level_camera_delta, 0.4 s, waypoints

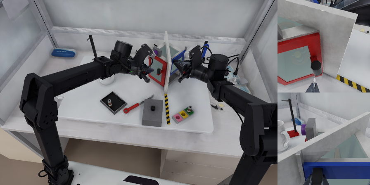R 157 534 586, -69 17 71, 72 0 70, 12. L 43 552 563, 76 52 38, 45 -1 -89, 0. Camera 710, -2 78 62, 100 2 0

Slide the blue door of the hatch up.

R500481500502500501488 L500500500500500500500
